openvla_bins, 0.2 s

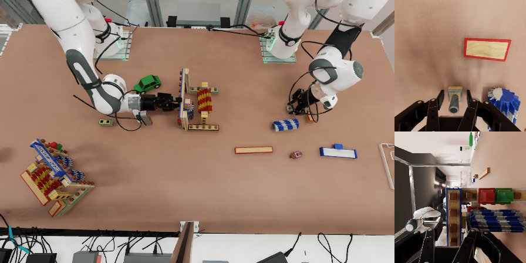R -77 -131 847, 100 1 0, 0 32 95, 53. L 511 -127 1013, -25 30 92, -1 95 -32, 53. Camera 935, 0 -32 -95

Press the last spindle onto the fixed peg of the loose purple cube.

128 128 128 128 128 128 156 128 128 128 128 128 128 144
